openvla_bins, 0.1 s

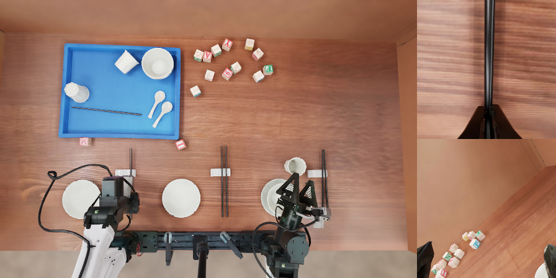R 285 127 739, 35 -94 8, 71 31 63, 91. L -286 218 901, -3 3 100, 100 -1 3, 4. Camera 940, 3 -8 -100

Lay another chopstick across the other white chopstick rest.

128 128 128 128 128 128 255 128 129 129 127 129 128 54
